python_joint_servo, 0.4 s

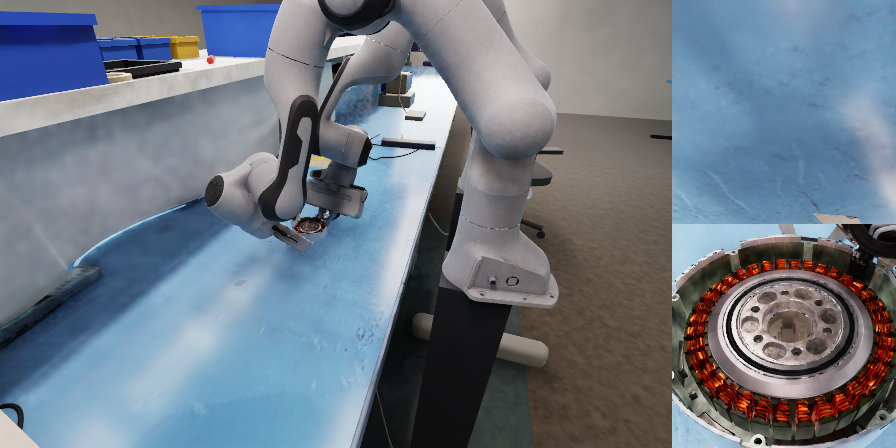R joints 49 41 -11 -122 119 150 -103, 417 90 67, 14 58 -80, 97 -24 0, 0. L joints -1 43 6 -118 -51 122 29, 462 202 63, -30 -63 -71, 90 -44 1, 0. Camera 67 940 570, 30 -82 -49, -94 -35 0
right.servo_j([0.860, 0.721, -0.185, -2.137, 2.084, 2.618, -1.804])
right.gripper.move(0.000)
left.servo_j([-0.013, 0.756, 0.100, -2.063, -0.895, 2.129, 0.509])
left.gripper.move(0.000)

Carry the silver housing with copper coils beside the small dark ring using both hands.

right.servo_j([0.864, 0.782, -0.174, -2.035, 2.058, 2.631, -1.752])
left.servo_j([-0.011, 0.812, 0.081, -2.013, -0.876, 2.071, 0.507])
